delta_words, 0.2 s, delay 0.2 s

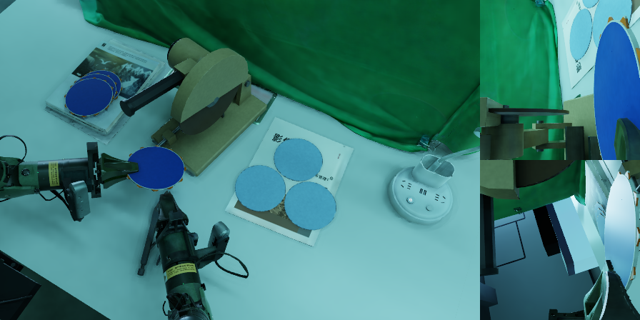R -134 683 271, -29 18 94, -19 95 -24, 26. L -215 698 354, 93 27 23, -21 94 -25, 3. Camera 829, 1 88 47, 100 -1 0

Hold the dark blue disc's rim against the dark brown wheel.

R right 0 tipaway 0 close 1 L right 5 up 9 away 1 tipright 1 close 3
